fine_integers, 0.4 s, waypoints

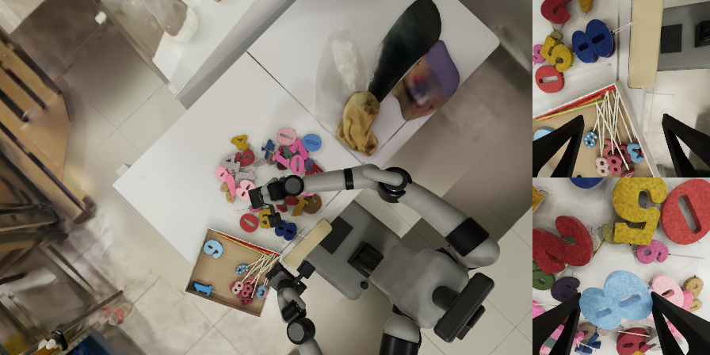R 520 81 70, 1 4 -100, 57 82 4, 72. L 309 240 138, 17 -29 -94, -98 6 -20, 80. Camera 517 95 1366, 3 -5 -100, -78 -63 0
52006,8068,7044,-9345,-29931,-652,7245,30916,23955,13799,20509,-22326,5131,8025

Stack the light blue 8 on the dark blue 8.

49105,9165,9344,-3144,-32758,-2360,3168,30926,23972,13796,20504,-22332,5141,8121
